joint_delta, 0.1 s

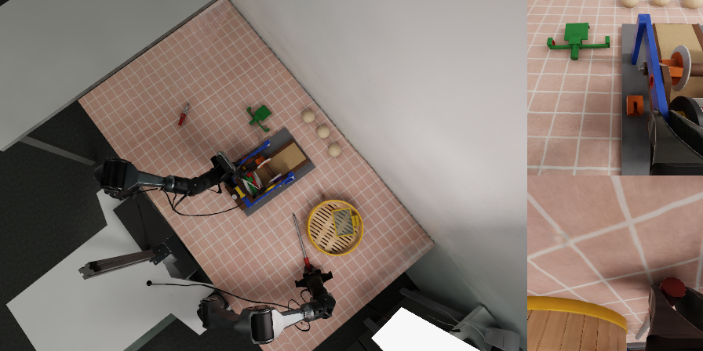R joints -33 123 -80 33 62 62, 374 -428 16, 19 43 -88, -91 41 0, 18. L joints -44 107 -62 80 32 -108, 405 65 99, 77 -2 -64, -3 -100 0, 8. Camera 341 -178 1400, 9 11 -99, 78 -63 0

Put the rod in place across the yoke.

R500489493495516510482 L500500500500500500492
